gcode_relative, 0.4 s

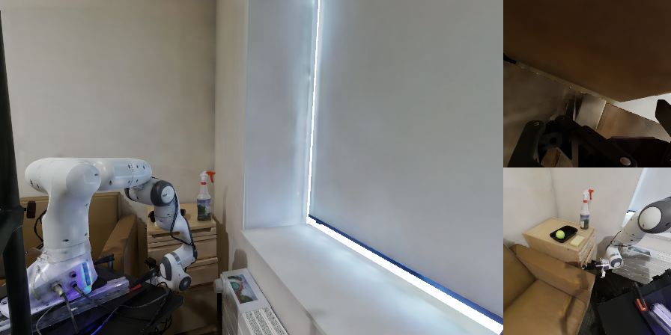R 504 266 -195, 21 97 -14, -30 20 93, 89. Camera -379 -821 531, 88 46 -12, 47 -88 2

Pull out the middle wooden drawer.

G91 G1 X-26.7 Y-31.4 Z0.3 A0.0 B0.0 C0.2 S89.2
